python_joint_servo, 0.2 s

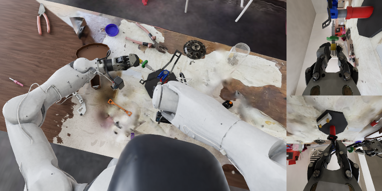R joints 66 -91 -48 -103 -80 -37 -14, 440 3 163, 44 9 -89, -9 99 5, 8. L joints 4 -41 14 -69 88 29 49, 554 145 150, 35 -94 2, 3 -1 -100, 16. Camera 159 27 868, 31 7 -95, 22 -98 0
right.servo_j([1.160, -1.588, -0.829, -1.791, -1.399, -0.647, -0.245])
right.gripper.move(0.008)
left.servo_j([0.069, -0.714, 0.245, -1.196, 1.534, 0.499, 0.856])
left.gripper.move(0.016)

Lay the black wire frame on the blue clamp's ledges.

right.servo_j([1.160, -1.588, -0.829, -1.792, -1.400, -0.648, -0.245])
right.gripper.move(0.000)
left.servo_j([0.066, -0.715, 0.247, -1.206, 1.537, 0.498, 0.852])
left.gripper.move(0.000)
